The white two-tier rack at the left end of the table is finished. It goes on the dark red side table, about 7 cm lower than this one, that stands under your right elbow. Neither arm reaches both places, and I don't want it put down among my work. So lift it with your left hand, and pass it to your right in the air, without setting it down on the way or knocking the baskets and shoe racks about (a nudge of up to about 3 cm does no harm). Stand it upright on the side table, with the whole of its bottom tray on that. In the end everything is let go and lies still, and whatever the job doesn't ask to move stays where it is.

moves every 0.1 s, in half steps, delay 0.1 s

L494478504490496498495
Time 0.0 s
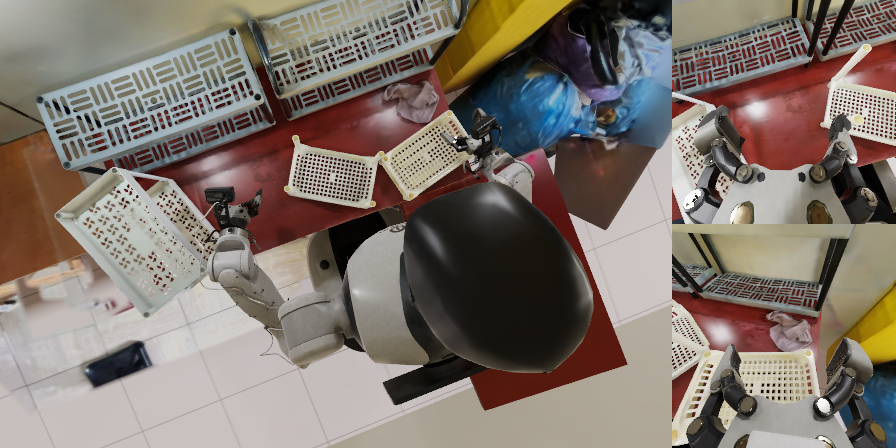C594 R605744325445530578582500557121e637724197 L441737269491558581600502510120e484724160

L488454508479490498495
L480408522470486498487
L475384528461482494490e251402559
L467366536459482494484e197274532
L458378521447478493489e229168534
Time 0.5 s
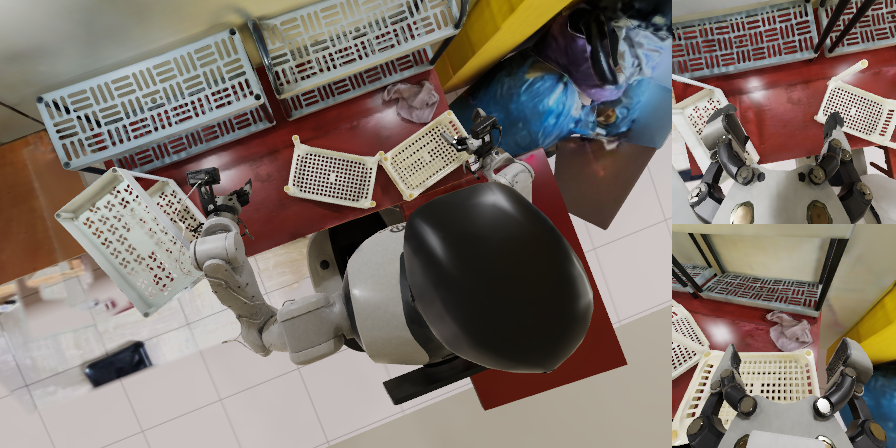C594 R605744325445530578582500557121e637724197 L437719273489577562598497522103e456712171

L435374509443470491483e311158561
L406368497447460491488e392190559
L407396484458460497493e454268537
L361398465463446489489e483282519
L363414448463444489490e497300501
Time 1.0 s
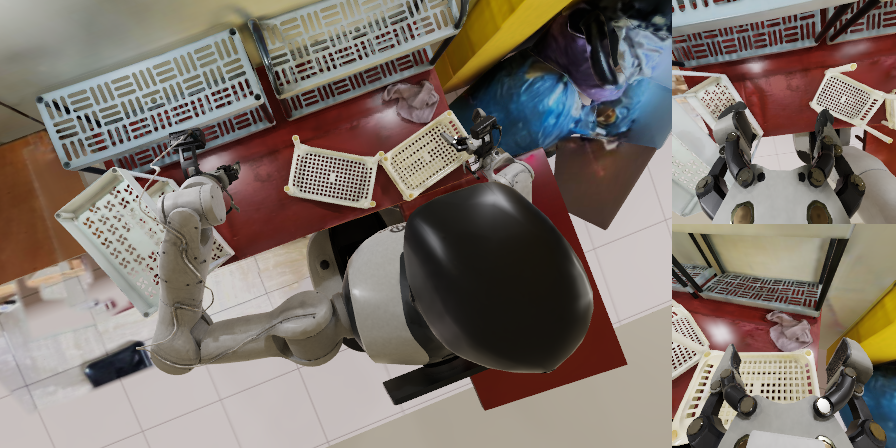C594 R605744325445530578582500557121e637724197 L437705280491591541597499523083e426672182

L313402429457428484493e513274499
L263412397460414483491e524286475
L211418366462402482492e530300461
L194436320468398484492e536330415
L189458276472398484500e541364378
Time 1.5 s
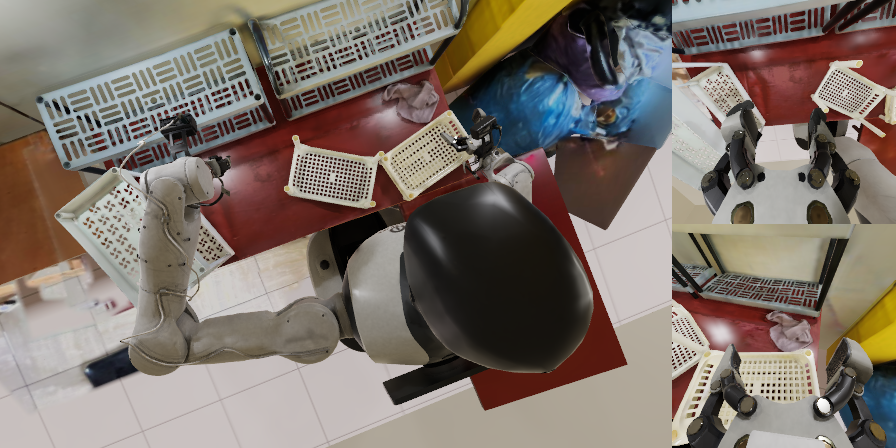C594 R605744325445530578582500557121e637724197 L430703280490596527595501530068e425659184

L217478256478404484500e546404352
L279502258474424489500e556384368
L353496315471452496500e548372418
L382478358476466505500e541372446
L416470406481480509500e531386474
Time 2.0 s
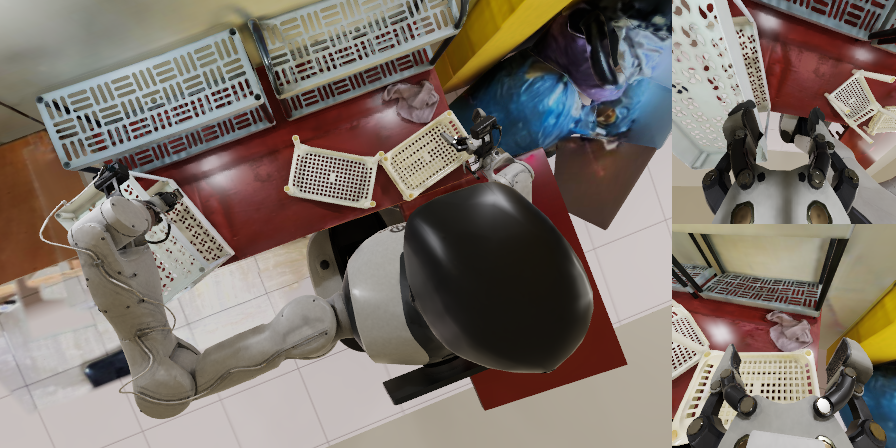C594 R605744325445530578582500557121e637724197 L401705252493598520578493562066e429654168

L449472450485490509500e519416497
L477484482491496507500e508454508
L495498496
hold
hold
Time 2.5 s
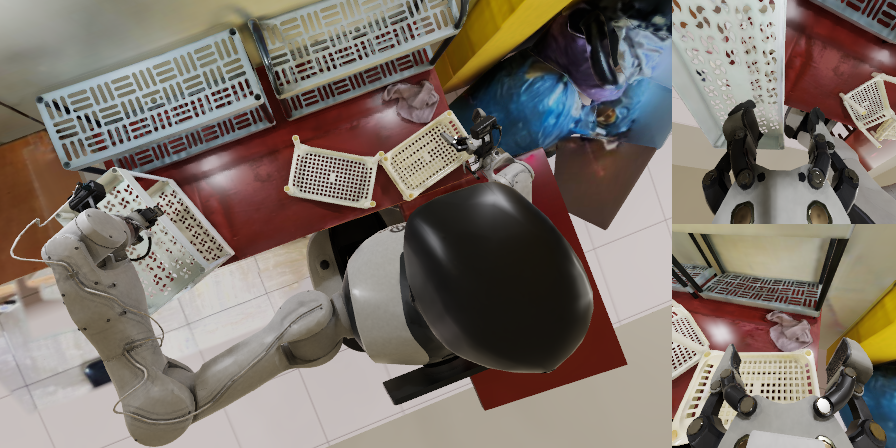C594 R605744325445530578582500557121e637724197 L395702246488598513575500566066e432643166

hold
L496526505500502500500
L492552509
L498570506498502499492
L500570500498502499492e499494508
L503570497499502497488e499492508
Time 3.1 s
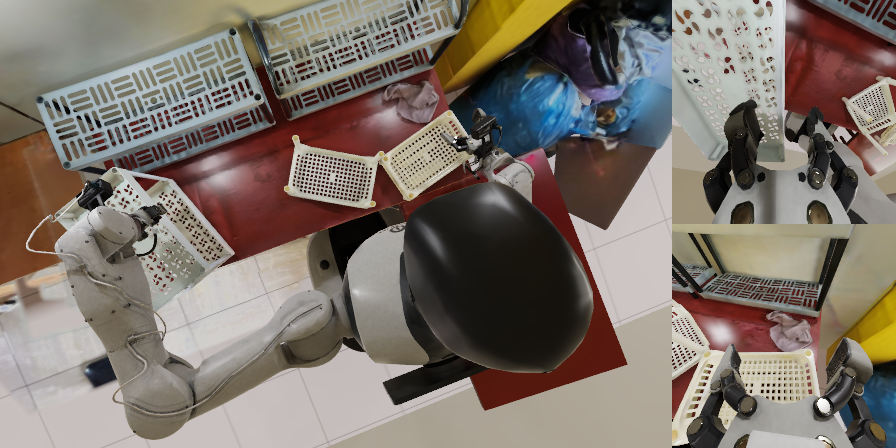C594 R605744325445530578582500557121e637724197 L393713248488598515576499565060e431645167

L501570492496500498492
L502560494496500498491
L503550497498502499495
L503534499500500500460
L503524497498500499460
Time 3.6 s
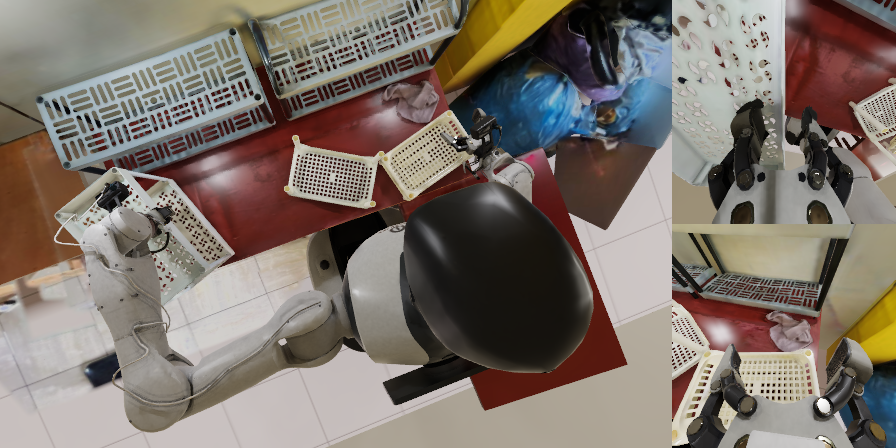C594 R605744325445530578582500557121e637724197 L393725247488598514576500565036e430646168

L504514500499500497464
L503506499501500498484
hold
hold
hold
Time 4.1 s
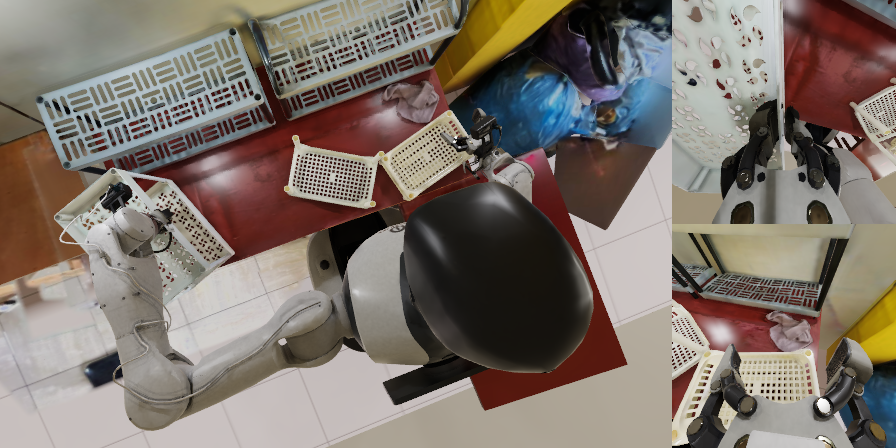C594 R605744325445530578582500557121e638724198 L394727247489598514576499565003e430646168

hold
R498482504496494498500 L501482498
R497466507495490496500 L503462497
R497434516495482491493 L503430499499500502498
R496418520489478489493 L499406502
R495390526489470485489 L504378502502504505498
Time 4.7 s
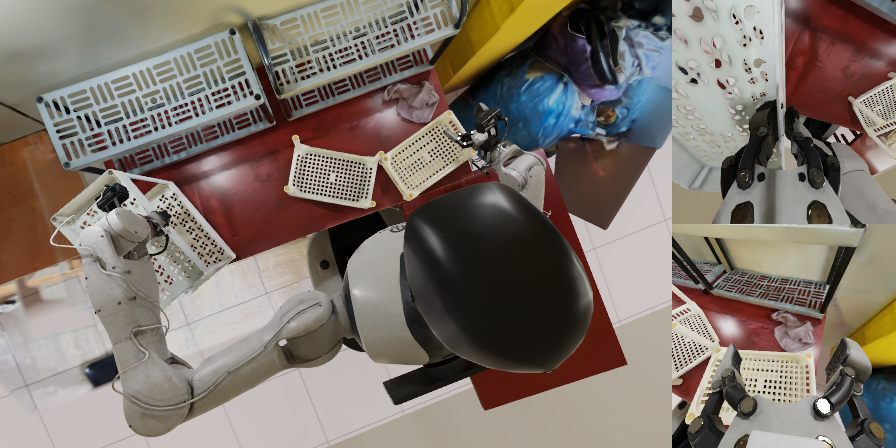C594 R604734327438538569575502566115e649720208 L395716246490599512576500565003e433641167

R493378527491466481493 L510362496502508505498e532426492
R497370533492464479489 L531362494502522505498e546414485
R497374533490464478493 L548372485499532506498
R497372533492466477489 L566398483500542504498
R491374531493466475493 L571414487502548505498
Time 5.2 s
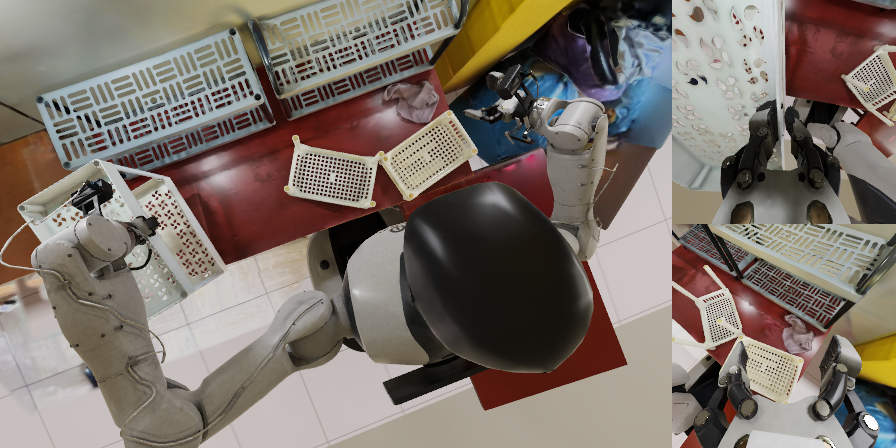C594 R601704333427555541550502587100e672698239 L406686242491599513589502546003e441627162

R482374527495466476489 L577434487503548503498e548460468
R473378523495468476493 L577442487504548502498e549458471
R460386518496468479490 L575452486501548503498
R449390513498470480493 L577460492501548503498
R435400505498472480490 L583464498503550503498e538474482
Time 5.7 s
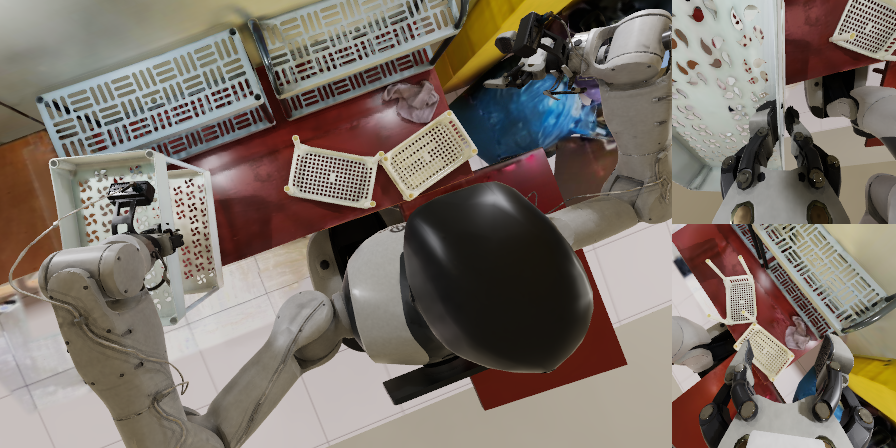C594 R592673336430570515521500598085e673658264 L427674239499599517600501503003e450621155

R423410498499474482494 L583468498503548503498e543466486
R409424489499476487492 L584474501501548503498
R400432484500480489495 L585480506501550503498
R395444477499482491493 L589486512501550503498e521480502
R392448473501482492500 L592488513501550503498e524474506
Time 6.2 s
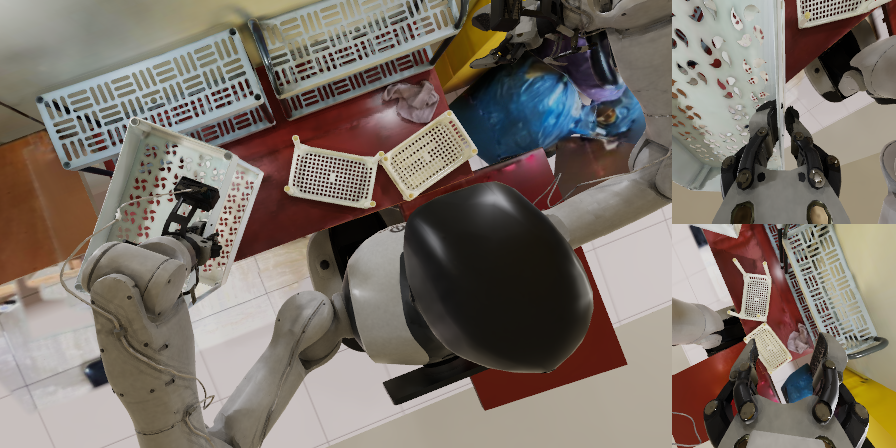C594 R569653332436577500501500600074e655630274 L449669240507598517591501459003e456617153

R389458470501482492495 L594494514501548503498
R385462468501484494500 L597496517501550503498
R381472467500484496500 L608498527501552503498e515466530
R382478465502484496500 L615498532502550501498e519458543
R379490462502486496500 L620500536499546502498
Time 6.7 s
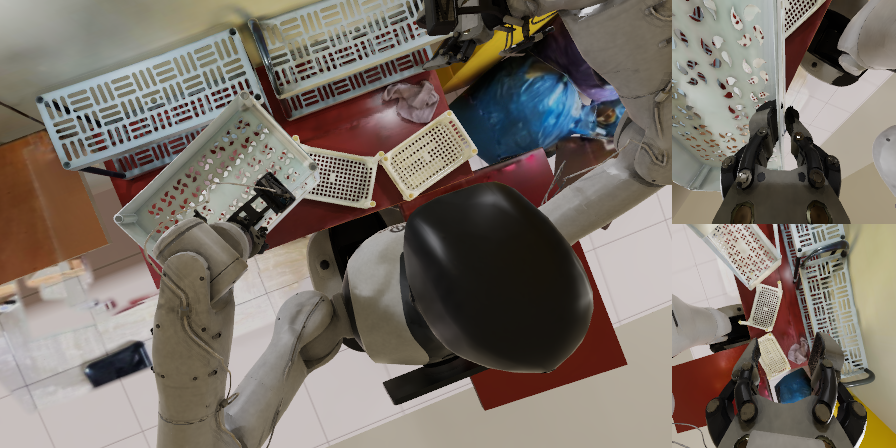C594 R540644324440580492486500599069e633619280 L475668245513598513565502424003e460609160

R378496459501486498500 L624500542499546502498
R381508458499486497500 L626500547499540502498
R381514458499488497500 L623498554499534502498e522456596
R395514462501490498500 L607498550501528503498e515468593
R408512465500490500500 L596498545501524498498
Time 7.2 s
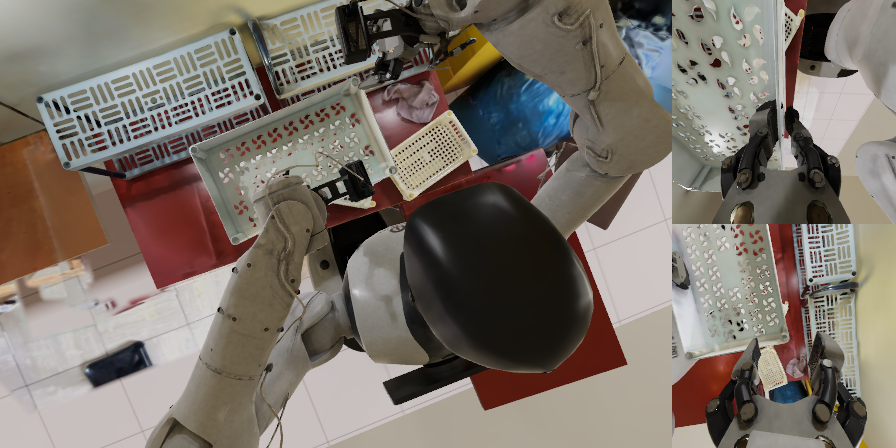C594 R511645314443581486475499597069e611616282 L506669256515598508537502407003e466599178

R433508478500494500500 L568496535500516500498
R449508483498496499500 L551496528502512501498
R473502491 L528496516502506501498e493502532
R491502496 L512496507e481506518
L503494503
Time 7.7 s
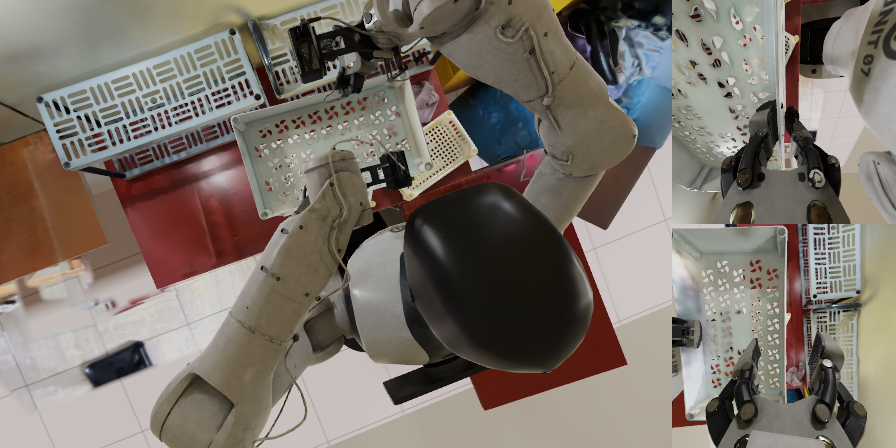C594 R500646310444581484472500596069e600617283 L516669261515599506529501404003e469596189

L503494503
L503494503
L503494503
L501496503
hold
hold
